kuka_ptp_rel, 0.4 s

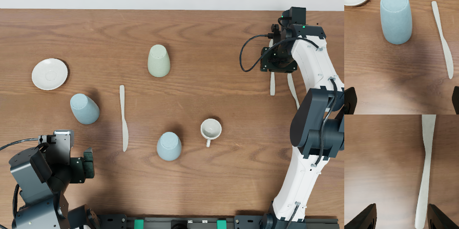R joints -4 130 108 -57 -1 -1, 487 -290 69, 20 -1 -98, -7 -100 -1, 49. L joints 22 29 33 -53 16 17, 186 281 160, 68 1 -73, 1 -100 0, 90. Camera 28 35 899, 34 -1 -94, 0 -100 1

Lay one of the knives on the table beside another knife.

R: PTP_REL {A1 -1.51, A2 2.06, A3 3.06, A4 -2.38, A5 0.00, A6 -0.21}
R: GRIP(43.6)
L: GRIP(90.3)
